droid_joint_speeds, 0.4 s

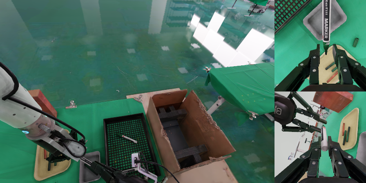R joints 22 -64 -40 55 -14 -54 1, 339 49 206, 58 81 -8, 26 -28 -92, 13. L joints -113 73 100 -64 82 79 -8, 398 138 203, -5 -7 -100, -81 59 0, 26. Camera 221 -57 778, 63 -18 -75, -19 -98 7

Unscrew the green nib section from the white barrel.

[0.00, 0.00, 0.00, 0.00, 0.00, 0.00, 0.00, 1.00, 0.00, 0.01, 0.00, 0.01, 0.00, 0.00, 0.00, 1.00]
